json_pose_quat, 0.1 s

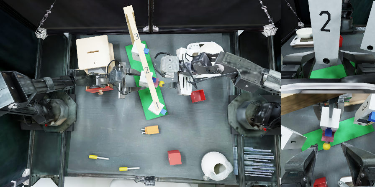R 133 -53 240, -2 63 -78, 100 0 -2, 47. L 138 29 139, 0 -98 -17, -100 0 0, 43. Camera 3 2 851, 11 5 -99, 1 -100 -5
{"right": {"position": [0.133, -0.053, 0.240], "rotation": [0.244, -0.669, -0.663, -0.230], "gripper": 0.047}, "left": {"position": [0.138, 0.029, 0.139], "rotation": [0.454, 0.541, -0.542, 0.455], "gripper": 0.043}}

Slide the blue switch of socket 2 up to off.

{"right": {"position": [0.132, -0.036, 0.220], "rotation": [0.250, -0.694, -0.624, -0.258], "gripper": 0.046}, "left": {"position": [0.138, 0.028, 0.139], "rotation": [0.455, 0.542, -0.541, 0.454], "gripper": 0.032}}
